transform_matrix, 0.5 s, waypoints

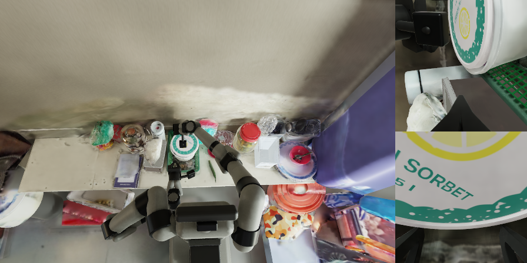R 572 88 114, 42 0 -91, -1 100 0, 69. L 349 133 156, 94 0 -34, -34 0 -94, 0. Camera -90 35 1350, 46 -3 -89, -4 -100 1
right matrix: -0.908 -0.006 0.418 0.572 -0.005 1.000 0.004 0.088 -0.418 0.002 -0.908 0.114; gripper: 0.069
left matrix: 0.004 -0.341 0.940 0.349 -1.000 0.002 0.005 0.133 -0.003 -0.940 -0.341 0.156; gripper: 0.000

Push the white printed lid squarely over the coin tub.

right matrix: -0.910 0.001 0.414 0.561 0.001 1.000 -0.002 0.088 -0.414 -0.002 -0.910 0.113; gripper: 0.070
left matrix: 0.004 -0.341 0.940 0.349 -1.000 0.002 0.005 0.133 -0.003 -0.940 -0.341 0.157
